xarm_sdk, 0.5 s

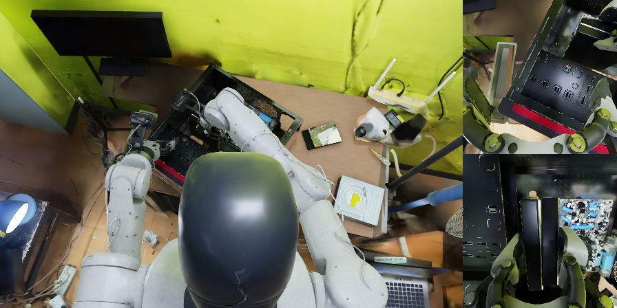R 538 117 199, 24 34 -91, 85 -53 2, 42. L 457 251 268, 80 -11 -59, -15 -99 -2, 121. Camera 6 -10 1352, 34 2 -94, 4 -100 -1
right.set_servo_cartesian([537.8, 117.2, 199.3, 178.5, -24.5, 58.7])
right.set_gripper_position(299)
left.set_servo_cartesian([457.4, 251.1, 268.0, -178.1, -53.5, -9.9])
left.set_gripper_position(850)

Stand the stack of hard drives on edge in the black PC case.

right.set_servo_cartesian([527.6, 127.6, 178.4, 179.8, -23.3, 56.7])
right.set_gripper_position(195)
